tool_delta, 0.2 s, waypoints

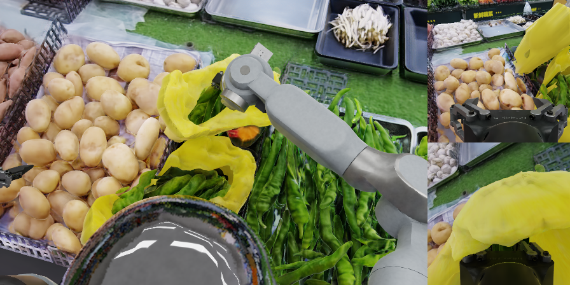R 26 908 708, -13 84 53, 80 41 -44, 36. L -397 778 458, 49 60 63, 79 0 -61, 102. Camera 1069, 0 85 52, 100 0 0

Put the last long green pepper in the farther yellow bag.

R494502473500500500501
